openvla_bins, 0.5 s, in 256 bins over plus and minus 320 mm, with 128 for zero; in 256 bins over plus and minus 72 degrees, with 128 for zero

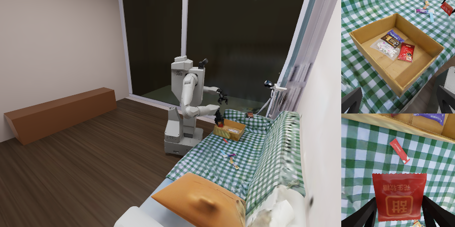R 589 137 1882, 33 87 36, 87 -15 -46, 55. L 735 -132 2202, 10 86 -49, -98 0 -21, 89. Base. Camera 1154, 0 -90 -43

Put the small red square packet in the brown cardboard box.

144 124 151 131 128 129 140 128 129 128 128 128 128 252 128 128 128
